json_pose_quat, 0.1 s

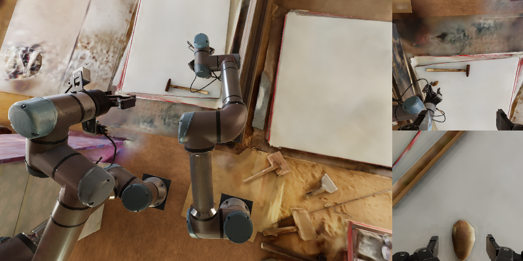R 770 111 57, 0 0 -100, 74 67 0, 66. L 374 283 564, 52 -1 -86, 0 100 -1, 88. Camera 213 -87 1136, 16 15 -98, 23 -97 -11
{"right": {"position": [0.770, 0.111, 0.057], "rotation": [0.000, -0.404, -0.915, 0.001], "gripper": 0.066}, "left": {"position": [0.374, 0.283, 0.564], "rotation": [0.268, -0.001, 0.963, -0.006], "gripper": 0.088}}

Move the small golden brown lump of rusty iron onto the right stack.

{"right": {"position": [0.770, 0.112, 0.053], "rotation": [0.000, -0.405, -0.914, 0.000]}}
